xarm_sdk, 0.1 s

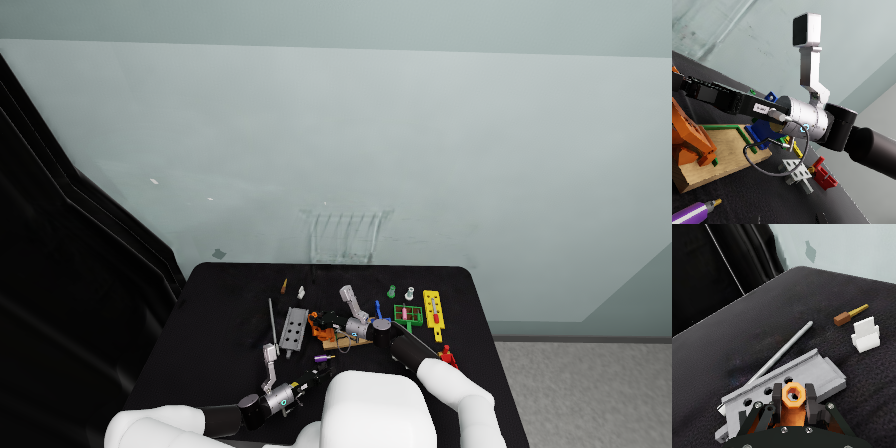R 524 143 101, 35 90 -26, 82 -43 -38, 20. L 342 86 98, 61 -78 -15, -50 -52 70, 53. Camera -79 65 1197, 70 2 -71, 5 -100 3
right.set_servo_cartesian([524.0, 143.2, 100.6, -124.9, -62.8, 10.6])
right.set_gripper_position(251)
left.set_servo_cartesian([342.0, 86.3, 98.3, 102.1, -44.5, 29.2])
left.set_gripper_position(664)

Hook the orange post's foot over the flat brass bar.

right.set_servo_cartesian([523.2, 144.1, 98.2, -124.9, -62.8, 10.6])
right.set_gripper_position(0)
left.set_servo_cartesian([341.8, 86.2, 98.4, 102.0, -44.6, 29.3])
left.set_gripper_position(679)
